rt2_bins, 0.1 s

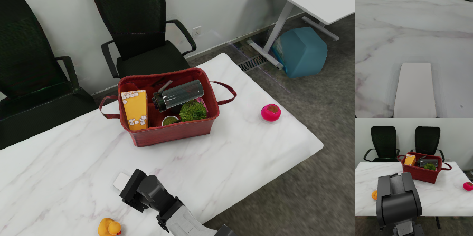R 351 4 15, 80 20 -57, 24 -97 0, 55. Camera 158 5 775, 33 -39 -86, -76 -65 0

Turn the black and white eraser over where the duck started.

0 128 128 128 128 128 128 77
